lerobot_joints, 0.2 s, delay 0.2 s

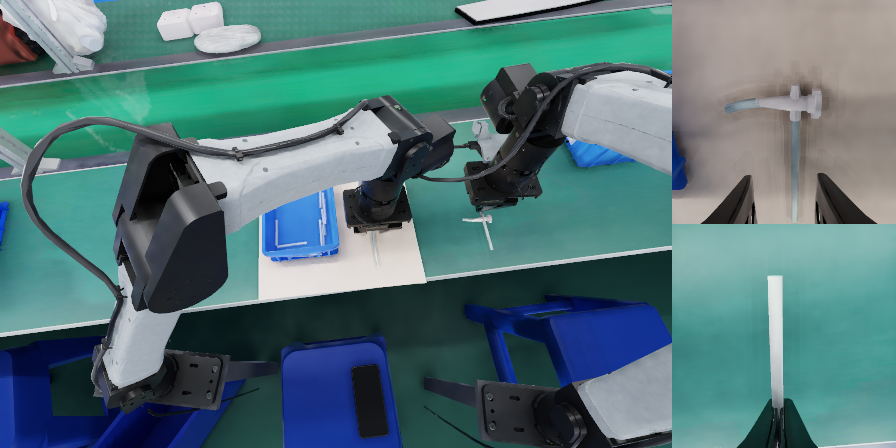R joints 16 107 78 -62 0 9, 326 -219 64, -1 0 -100, 11 -99 0, 3. L joints -50 132 112 -73 0 -62, 275 -25 44, -4 4 -100, 19 -98 -5, 32. Camera 49 -4 556, 41 8 -91, 9 -100 -5
{"right_j1.pos": 15.7, "right_j2.pos": 106.9, "right_j3.pos": 77.9, "right_j4.pos": -61.5, "right_j5.pos": 0.0, "right_j6.pos": 9.3, "right_grip.pos": 3, "left_j1.pos": -50.5, "left_j2.pos": 132.0, "left_j3.pos": 111.5, "left_j4.pos": -72.7, "left_j5.pos": 0.0, "left_j6.pos": -61.8, "left_grip.pos": 32}

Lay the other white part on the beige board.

{"right_j1.pos": 23.2, "right_j2.pos": 114.7, "right_j3.pos": 89.5, "right_j4.pos": -65.6, "right_j5.pos": -0.2, "right_j6.pos": 12.1, "right_grip.pos": 0, "left_j1.pos": -47.3, "left_j2.pos": 118.1, "left_j3.pos": 100.7, "left_j4.pos": -74.1, "left_j5.pos": 0.4, "left_j6.pos": -58.2, "left_grip.pos": 33}
